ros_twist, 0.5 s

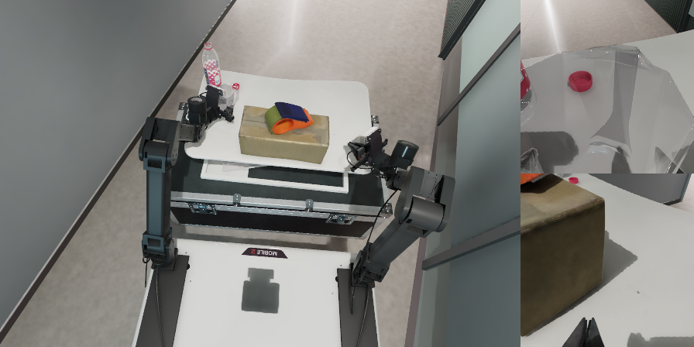R 413 -273 97, 68 66 -32, 69 -72 0, 0. L 609 199 49, 87 -38 -31, -39 -92 1, 74. Camera -187 5 935, 48 3 -88, 8 -100 1

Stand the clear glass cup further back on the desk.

right_twist: {linear: {x: 0.000, y: 0.000, z: 0.000}, angular: {x: 0.00, y: 0.00, z: 0.00}}
right_gripper: {position: 0.000}
left_twist: {linear: {x: -0.001, y: -0.002, z: -0.017}, angular: {x: -0.01, y: 0.01, z: 0.00}}
left_gripper: {position: 0.087}
